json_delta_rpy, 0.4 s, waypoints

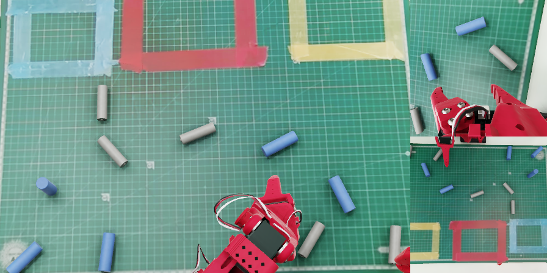R 106 -85 66, 23 -20 -95, -97 -15 -20, 58. Camera -10 1 871, 26 1 -96, 0 -100 -1

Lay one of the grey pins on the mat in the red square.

{"arm": {"position": {"x": -28.0, "y": -20.1, "z": -9.5}, "rotation": {"roll": 5.7, "pitch": 2.0, "yaw": -26.7}}}
